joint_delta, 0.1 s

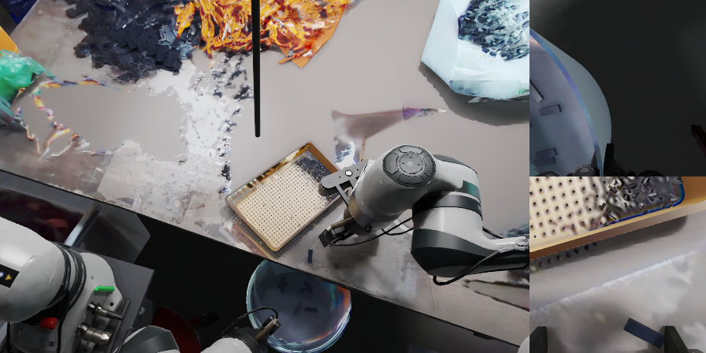R joints 127 -78 -108 -150 -98 112 56, 266 -121 3, -4 5 -100, 65 -76 -6, 89. L joints -5 -75 -127 -146 -110 142 81, 19 4 -54, 29 -18 -94, -81 49 -34, 5. Camera 0 3 851, 38 10 -92, 27 -96 1

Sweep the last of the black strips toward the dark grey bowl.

R550494504500500488502500 L500500500500500500500495
